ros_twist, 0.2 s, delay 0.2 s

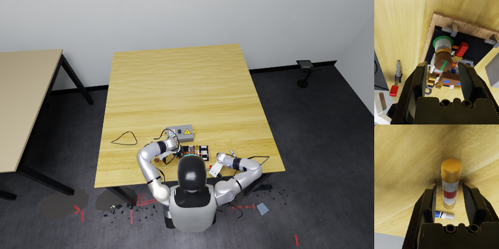R 250 -205 13, 25 -21 -94, 64 77 0, 30. L 277 47 82, 5 -31 -95, 97 23 -2, 38. Camera -199 20 1181, 53 -1 -85, -3 -100 -1

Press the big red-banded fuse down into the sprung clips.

right_twist: {linear: {x: 0.005, y: -0.003, z: -0.001}, angular: {x: -0.01, y: -0.03, z: 0.03}}
right_gripper: {position: 0.004}
left_twist: {linear: {x: -0.007, y: 0.182, z: -0.031}, angular: {x: 0.39, y: 0.14, z: 0.88}}
left_gripper: {position: 0.038}
